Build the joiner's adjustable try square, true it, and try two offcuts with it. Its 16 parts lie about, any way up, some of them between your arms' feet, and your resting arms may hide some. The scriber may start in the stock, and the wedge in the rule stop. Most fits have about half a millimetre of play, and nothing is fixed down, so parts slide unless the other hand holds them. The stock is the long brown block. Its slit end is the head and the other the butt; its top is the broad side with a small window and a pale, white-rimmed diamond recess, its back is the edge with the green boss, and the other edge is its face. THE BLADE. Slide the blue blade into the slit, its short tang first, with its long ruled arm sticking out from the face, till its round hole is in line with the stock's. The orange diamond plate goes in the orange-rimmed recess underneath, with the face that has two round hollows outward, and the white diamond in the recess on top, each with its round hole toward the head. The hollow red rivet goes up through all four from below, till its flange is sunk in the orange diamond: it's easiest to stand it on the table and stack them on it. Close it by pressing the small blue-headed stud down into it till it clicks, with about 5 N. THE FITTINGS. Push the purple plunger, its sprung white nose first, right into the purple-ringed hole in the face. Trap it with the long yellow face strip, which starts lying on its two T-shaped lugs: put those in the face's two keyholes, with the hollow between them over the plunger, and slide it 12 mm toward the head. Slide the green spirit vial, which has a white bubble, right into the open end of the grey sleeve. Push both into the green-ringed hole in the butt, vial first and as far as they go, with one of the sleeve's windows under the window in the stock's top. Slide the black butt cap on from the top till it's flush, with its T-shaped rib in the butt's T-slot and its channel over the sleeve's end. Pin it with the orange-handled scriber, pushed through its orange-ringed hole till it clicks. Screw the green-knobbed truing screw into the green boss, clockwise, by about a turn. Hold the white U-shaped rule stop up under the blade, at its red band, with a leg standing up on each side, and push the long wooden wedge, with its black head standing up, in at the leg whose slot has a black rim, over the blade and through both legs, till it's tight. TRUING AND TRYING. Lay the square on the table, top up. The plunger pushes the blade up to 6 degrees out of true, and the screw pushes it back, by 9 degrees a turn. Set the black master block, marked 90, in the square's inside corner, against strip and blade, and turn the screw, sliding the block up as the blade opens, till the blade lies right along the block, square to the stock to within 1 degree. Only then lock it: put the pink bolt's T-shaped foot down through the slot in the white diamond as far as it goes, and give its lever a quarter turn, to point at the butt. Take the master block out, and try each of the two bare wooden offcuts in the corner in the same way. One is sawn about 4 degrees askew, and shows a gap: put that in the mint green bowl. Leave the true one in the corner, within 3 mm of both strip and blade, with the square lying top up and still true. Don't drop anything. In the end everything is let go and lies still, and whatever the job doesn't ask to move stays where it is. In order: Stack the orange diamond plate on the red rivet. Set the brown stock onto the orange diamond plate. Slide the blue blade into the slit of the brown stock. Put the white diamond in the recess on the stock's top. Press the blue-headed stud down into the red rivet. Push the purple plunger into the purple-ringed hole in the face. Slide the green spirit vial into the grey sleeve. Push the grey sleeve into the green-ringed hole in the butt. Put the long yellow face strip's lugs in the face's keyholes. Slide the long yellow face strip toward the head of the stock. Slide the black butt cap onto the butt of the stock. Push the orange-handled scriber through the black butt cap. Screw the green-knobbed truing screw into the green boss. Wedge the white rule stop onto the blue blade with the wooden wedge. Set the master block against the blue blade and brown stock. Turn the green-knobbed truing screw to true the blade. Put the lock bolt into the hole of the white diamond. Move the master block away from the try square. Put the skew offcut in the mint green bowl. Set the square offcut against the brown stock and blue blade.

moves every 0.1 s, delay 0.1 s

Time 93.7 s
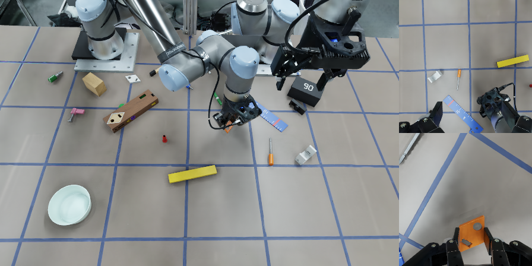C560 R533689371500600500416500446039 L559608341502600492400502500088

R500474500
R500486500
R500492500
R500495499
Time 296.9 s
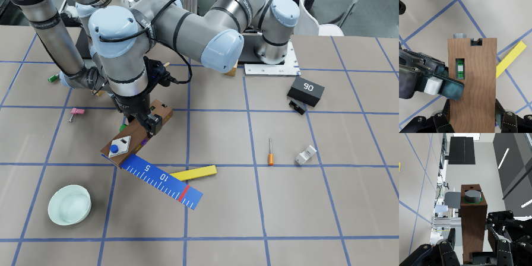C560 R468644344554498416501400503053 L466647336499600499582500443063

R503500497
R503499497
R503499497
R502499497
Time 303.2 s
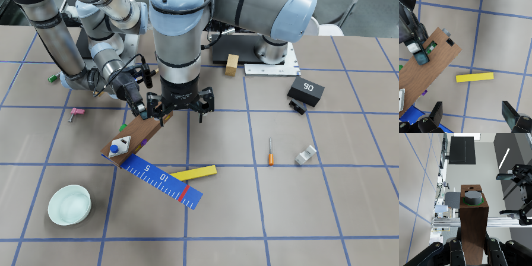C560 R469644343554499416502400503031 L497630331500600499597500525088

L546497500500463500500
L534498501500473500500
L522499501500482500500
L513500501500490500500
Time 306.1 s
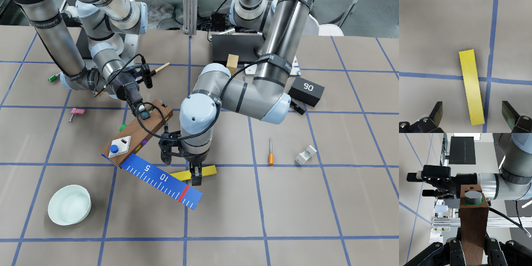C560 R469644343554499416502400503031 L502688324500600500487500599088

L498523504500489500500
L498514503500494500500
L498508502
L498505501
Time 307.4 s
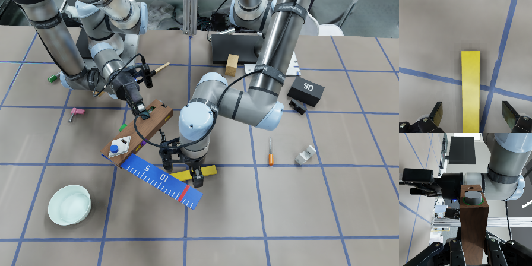C560 R469644343554499416502400503031 L501694325500600500477500597088

L500504500500500500462
L500505500
L500506500500500500479
L500506500500500500494
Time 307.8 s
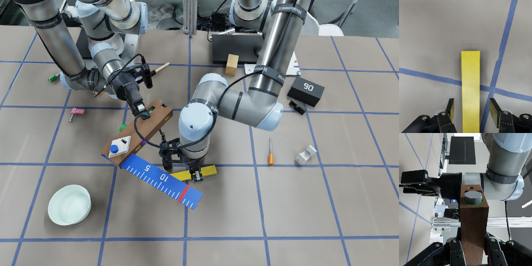C560 R469644343554499416502400503031 L501695325500600500477500597053

L500506500
L500505500
L500505500
L500504500
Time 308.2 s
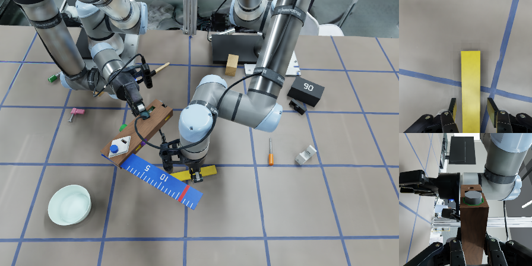C560 R469644343554499416502400503031 L501696325500600500477500597050

L500503499
L500503499
L500503499
L500504500
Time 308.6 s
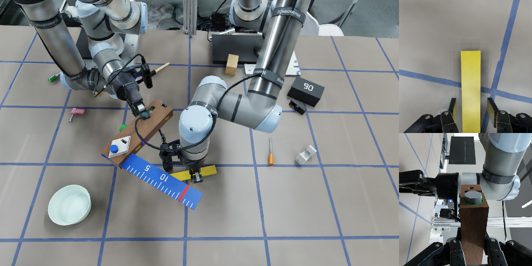C560 R469644343554499416502400503031 L501697325500600500478500597050

L500504500
L500504500
L500504500
L500504500
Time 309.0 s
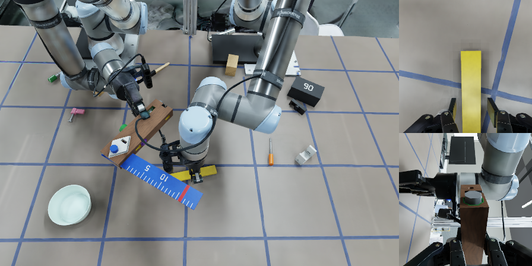C560 R469644343554499416502400503031 L501698325500600500478500597050

L500503500
hold
hold
hold
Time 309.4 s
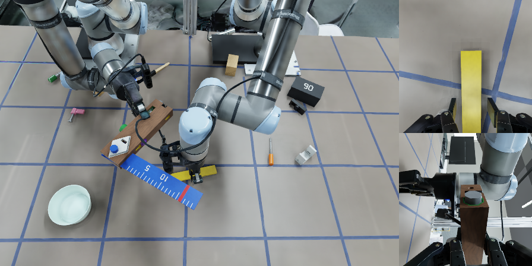C560 R469644343554499416502400503031 L501699325500600500478500597050

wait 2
L500500500500500500460
L500500500500500500460
L500500500500500500460
hold
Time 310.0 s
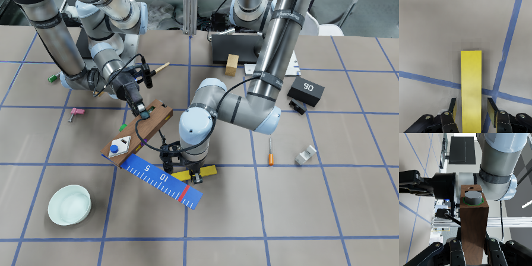C560 R469644343554499416502400503031 L501699325500600500477500597034

L500500500500500500466
L500500500500500500471
L500499500500500500471
L500500500500500500471
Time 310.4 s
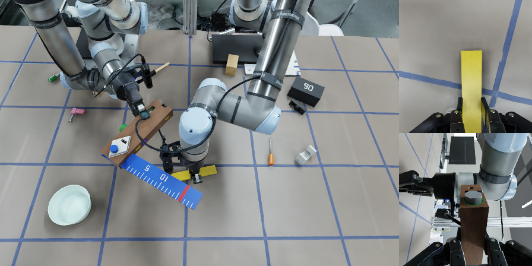C560 R469644343554499416502400503031 L501699325500600500477500597029

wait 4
L500480500
L500460500
L500440499
L499425498
L499439498
L500456499
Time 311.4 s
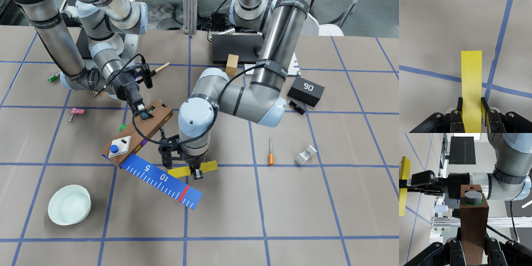C560 R469644343554499416502400503031 L501685325500600500477500597029

L500473499
L500485499
L500491499
L500494499
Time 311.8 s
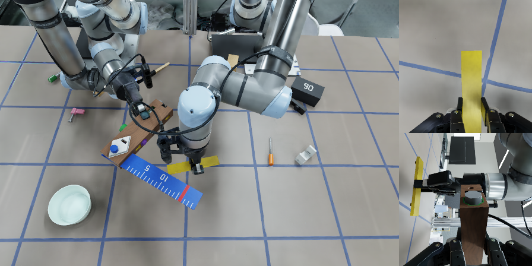C560 R469644343554499416502400503031 L501680325500600500477500597029

L500496499
L500498499
hold
hold
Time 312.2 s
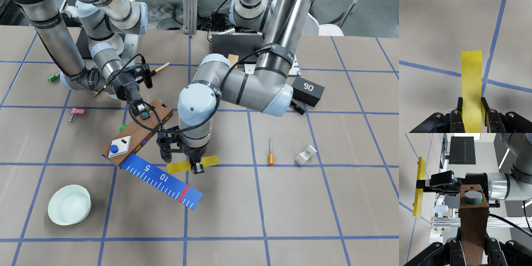C560 R469644343554499416502400503031 L501678325500600500477500597029

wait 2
L500501501
L501500503502503501490
L503499507503506502490
L505498512505510504490
L507495517507513506490
L509494522508517508490
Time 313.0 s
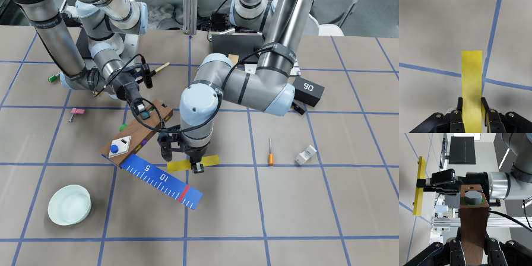C560 R469644343554499416502400503031 L502678326499600502482498598029

L510491526509521510490
L511489530509524512490
L511486534510526515490
L511484537509528517490
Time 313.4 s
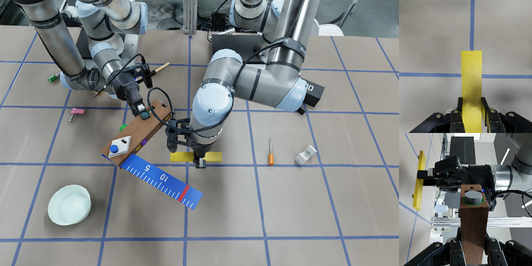C560 R469644343554499416502400503031 L504676332492599510499490600029

L510481539509529520490
L509479541508530522490
L508476542506531524490
L507473542504530526490
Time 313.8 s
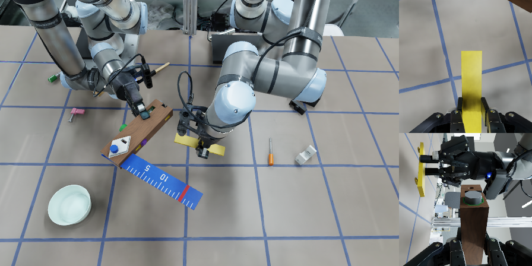C560 R469644343554499416502400503031 L507671342479595522528484595029

L506471541502530528490
L504469540501528530490
L503468538499527530490
L501467535497524531490
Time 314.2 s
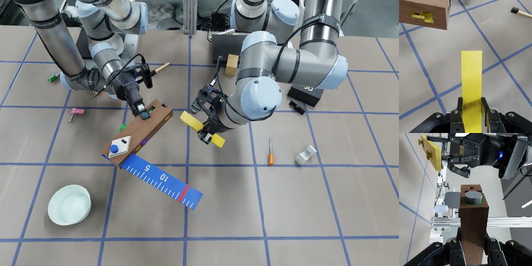C560 R469644343554499416502400503031 L508664352464588531554492584029

L500467532495522530490
L500468529493520529490
L499469526492517528490
L499470523492515526490
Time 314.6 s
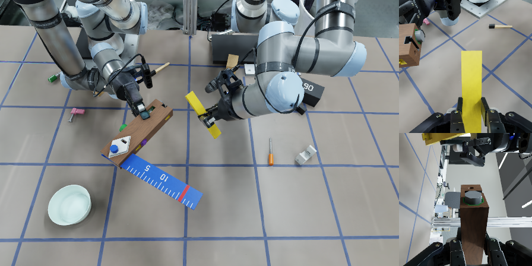C560 R469644343554499416502400503031 L509656359449578536568510573029

L499472520492513524490
L499475517492510521490
L499479513492508518490
L499483510494506514490
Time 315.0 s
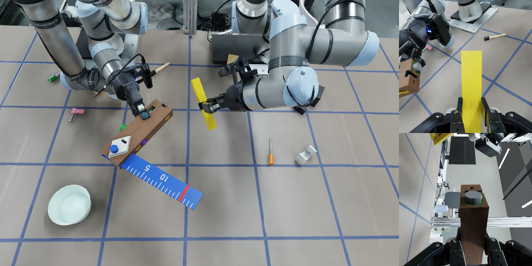C560 R469644343554499416502400503031 L508650363440571537571527565029

L500488507495504510490
L500492505497503507490
L500496503498501504490
L500498502
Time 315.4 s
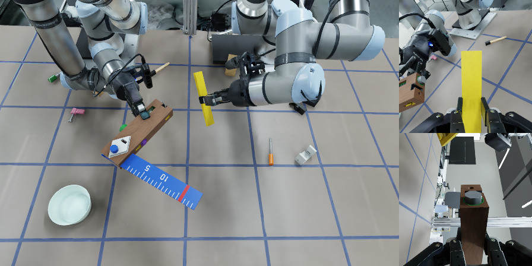C560 R469644343554499416502400503031 L508647365435566537571537560029

hold
hold
hold
hold
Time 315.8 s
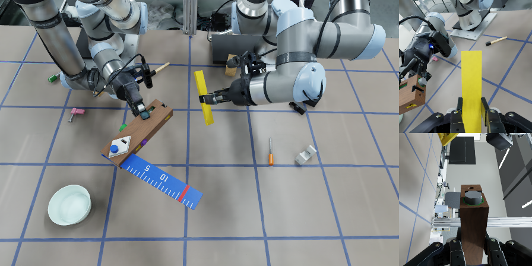C560 R469644343554499416502400503031 L508647365434566536570538560029

hold
L498500499500502501490
L497499497500504503490
L494498495499507505490
L492497492498509508490
L489496490498511511490
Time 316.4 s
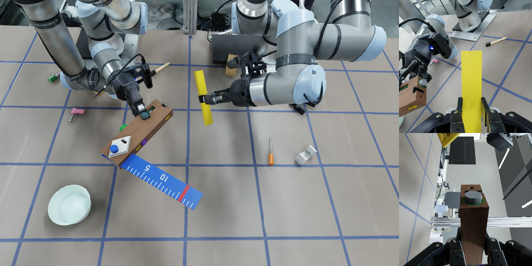C560 R469644343554499416502400503031 L508646365433564538571540558029

L487496488497513513490
L485495486496515516490
L483495484495516518490
L481495482494517520490
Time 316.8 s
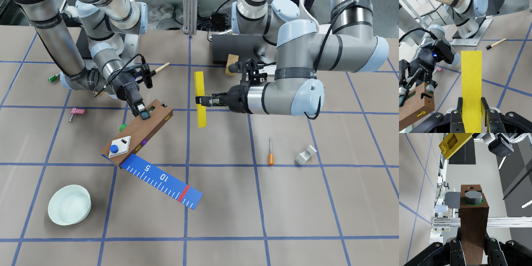C560 R469644343554499416502400503031 L505645362431558543572549550029

L480495480494517522490
L479496479493517524490
L478496477492516525490
L477497476492515527490
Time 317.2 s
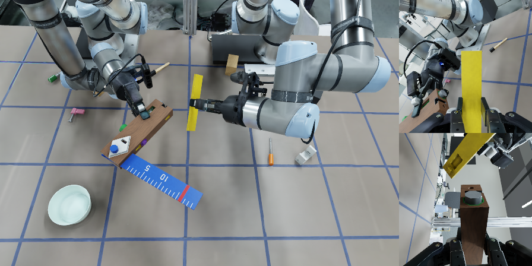C560 R469644343554499416502400503031 L500644358428548551568564537029

L476498475491514528490
L476499474491512528490
L476501473490510529490
L476502473490509528490
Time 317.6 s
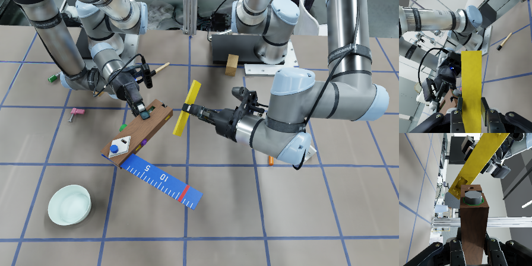C560 R469644343554499416502400503031 L495643352425534557555580524029

L476504473490507528490
L477505473490506527490
L477507474490504526490
L478508475490503525490
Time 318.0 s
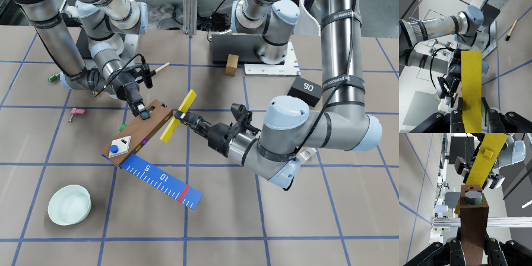C560 R469644343554499416502400503031 L489644345422519560533594513029

L479509477490501523490
L480509478490500521490
L482510480491499519490
L484510483492499517490
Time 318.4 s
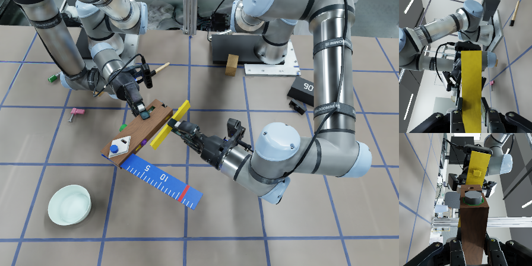C560 R469644343554499416502400503031 L484645339420509559514599505029

L486509485493499514490
L488509488494499512490
L490507490495499509490
L492506493496499507490
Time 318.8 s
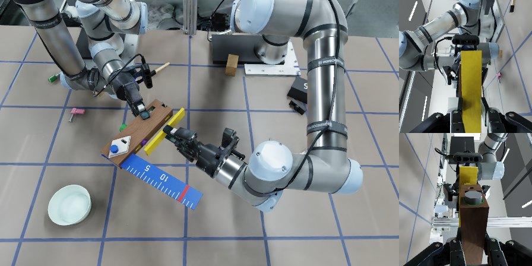C560 R469644343554499416502400503031 L481647336418503558503600499029

L495504496498500504490
L496503498
L498502499
L498502500
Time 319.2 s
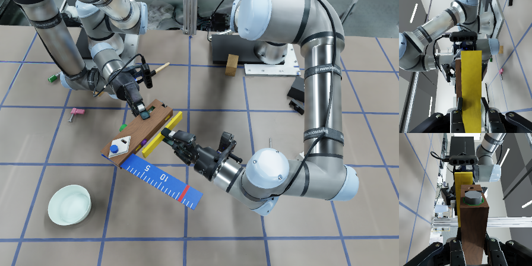C560 R469644343554499416502400503031 L480648335418501557499600497029

L499502500
hold
hold
hold
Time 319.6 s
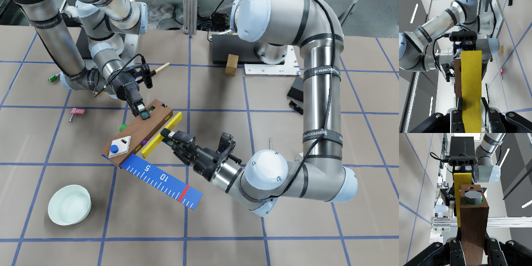C560 R469644343554499416502400503031 L479648334418501558499600497029

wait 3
L500496500
L499490501
L498487501501501501490
L498487501
L499489500
L499494500
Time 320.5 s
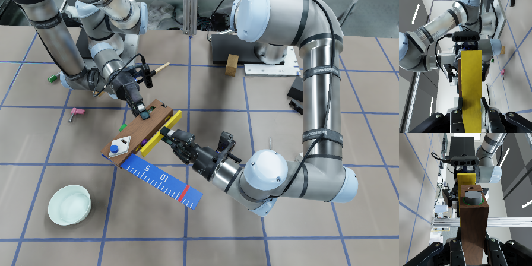C560 R469644343554499416502400503031 L479646335419500558499600498029

L500498500
hold
hold
hold
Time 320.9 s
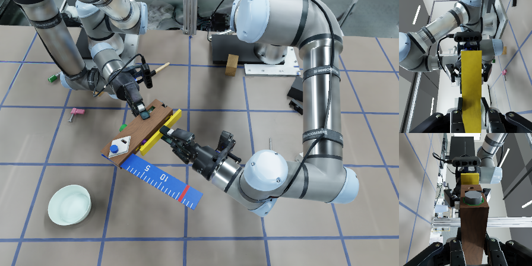C560 R469644343554499416502400503031 L479645335419499559498600498029

L499500500
L498500501
L497500502
L497500502
L497500502
L497500502
L497499502
L497499502
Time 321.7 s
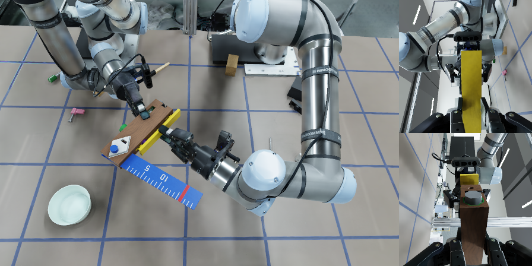C560 R469644343554499416502400503031 L478646335419499558498600499029

L497498502
L497498502
L500500500
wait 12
L500499501
hold
hold
L500500501
L499500501
L499500500
L499500500
hold
hold
L499499500
hold
hold
L500500501
hold
hold
hold
hold
hold
hold
hold
L500499501
L499499501
L498498502
L498498502
L497498503
L497498503
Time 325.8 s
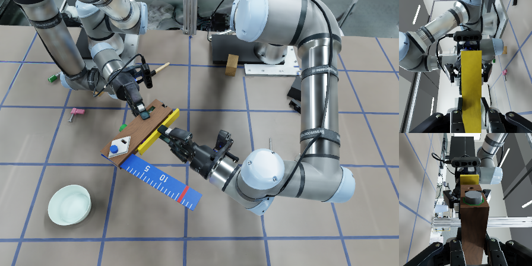C560 R469644343554499416502400503031 L477646336419499558498600498029

L497498503
L497498503
L497499503
L498499502
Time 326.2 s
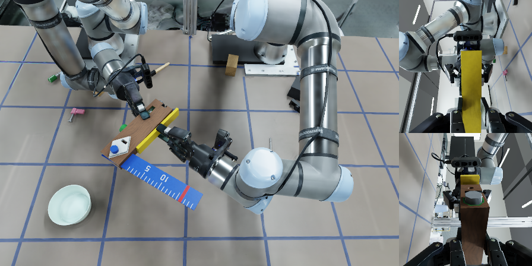C560 R469644343554499416502400503031 L477646336419499558498600499029

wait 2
L499499500
L499499499
L498499498
L498498497
L498499497
L498499496
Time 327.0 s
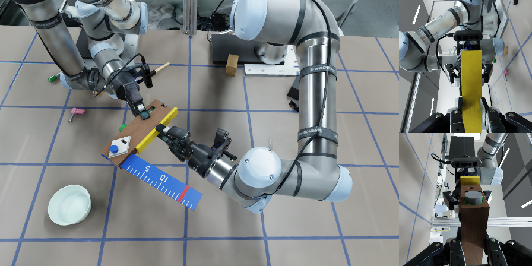C560 R469644343554498416502400503031 L476645336419499559498600498029

L500500500
hold
hold
hold
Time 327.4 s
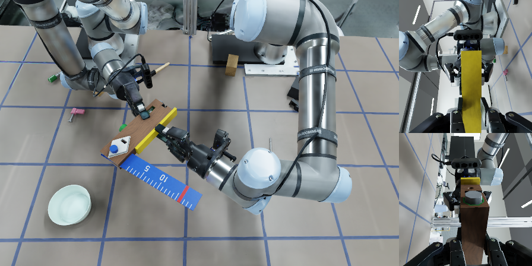C560 R469644343554498416502400503031 L476645336419499559498600498029

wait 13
L499499499
L499499498
L498499498
L498499498
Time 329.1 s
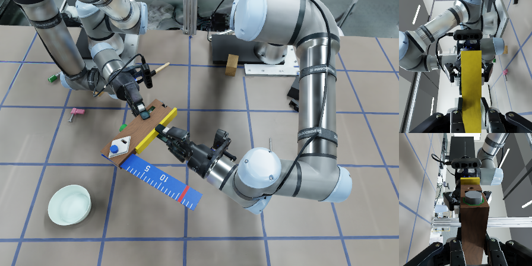C560 R469644343554498416502400503031 L476645336419499558498600498029

L498500497
L498500497
L498500497
L498500497
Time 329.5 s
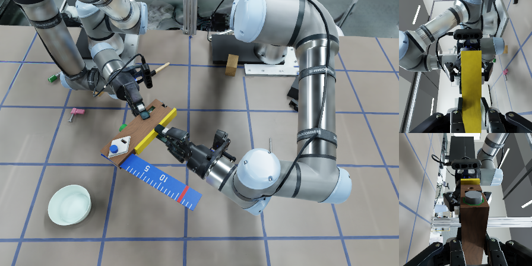C560 R469644343554498416502400503031 L475645336419499559498600498029

L498500497
L498500497
L498500496
L498500497
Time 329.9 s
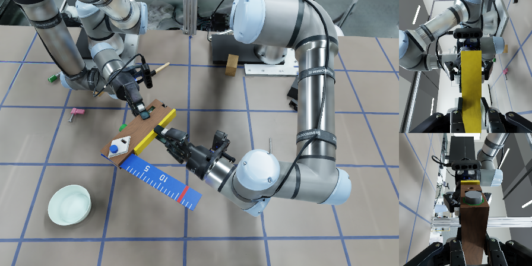C560 R469644343554498416502400503031 L475645335419499559498600498029

L498500497
L498500497
L498499497
L498500497
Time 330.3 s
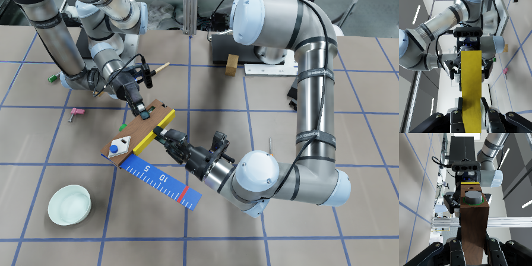C560 R469644343554498416502400503031 L475645334419499559498600498029

L498500498
L499500498
hold
hold
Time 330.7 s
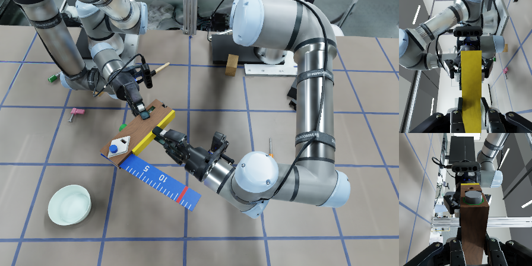C560 R469644343554499416502400503031 L474645334419499559498600498029

hold
hold
L500500499500500500540
L500500499500500500540
L500500499500500500540
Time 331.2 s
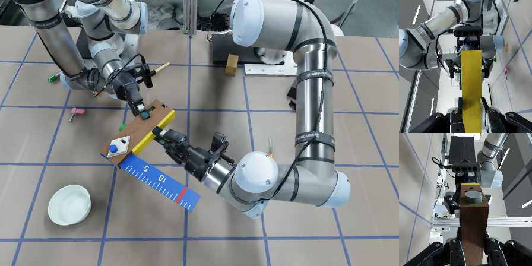C560 R469644343554499416502400503031 L474645334419499559498600498029

L500500499500500500540
L505499496500500500540
L510499493500500500533
L515498490500500500519
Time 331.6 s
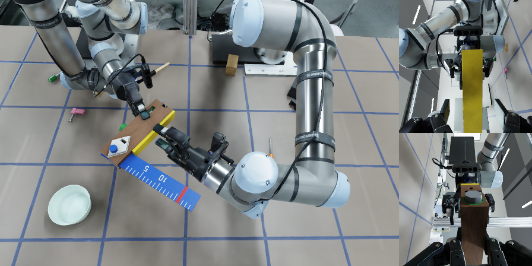C560 R469644343554499416502400503031 L474645334419499559498600498069

L518498487500500500519
L516498489500500500509
L512475491
L508452494
